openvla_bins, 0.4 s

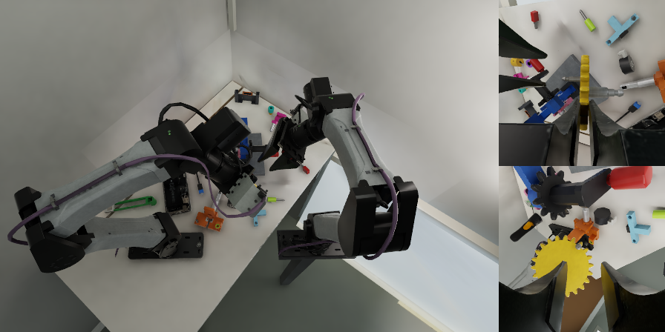R 48 -12 764, -62 30 72, 73 57 39, 37. L -23 25 708, 50 36 79, -64 77 5, 9. Camera 837, 1 -47 -88

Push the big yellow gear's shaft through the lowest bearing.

128 128 128 128 128 129 111 128 128 128 128 128 128 0
